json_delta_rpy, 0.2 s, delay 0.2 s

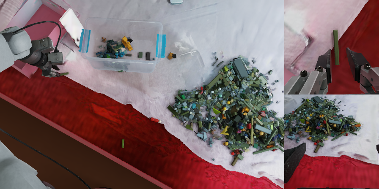R 305 -335 228, 80 20 -57, 25 -97 1, 100. L 373 539 33, 12 -15 -98, -76 -65 1, 23. Camera 125 25 1274, 25 14 -96, 48 -88 0

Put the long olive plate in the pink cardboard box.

{"left": {"position": {"x": 0.7, "y": 0.7, "z": -4.6}, "grip": 0.24}}
